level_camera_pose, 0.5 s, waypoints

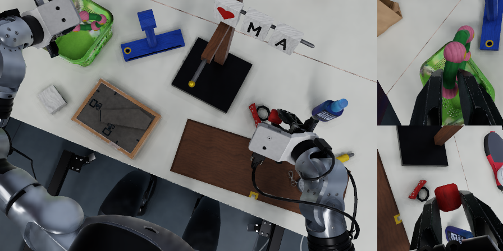R 171 665 144, -23 68 70, 29 -63 72, 24. L -228 644 339, 39 71 58, 39 45 -81, 14. Camera 833, 0 98 19, 100 0 0
R543666286477568570529437572024 L443661335539571558539545419014

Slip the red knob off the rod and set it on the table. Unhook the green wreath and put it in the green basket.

R537679280468582548537464586013 L433675346510572569542560432000
